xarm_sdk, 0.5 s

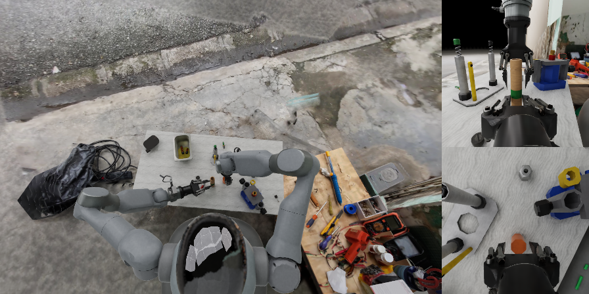R 407 -23 276, 1 0 -100, -92 -40 -1, 56. L 374 54 286, 41 -89 -21, -91 -42 1, 25. Camera 61 -6 1553, 39 2 -92, 8 -100 1
right.set_servo_cartesian([406.9, -22.8, 276.2, -179.3, 0.0, -66.5])
right.set_gripper_position(492)
left.set_servo_cartesian([374.0, 53.8, 285.6, 176.7, -77.7, -61.9])
left.set_gripper_position(223)

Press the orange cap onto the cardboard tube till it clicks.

right.set_servo_cartesian([406.6, -22.6, 278.6, -179.9, 0.1, -66.5])
right.set_gripper_position(0)
left.set_servo_cartesian([374.0, 53.8, 285.9, 176.7, -77.7, -61.9])
left.set_gripper_position(0)
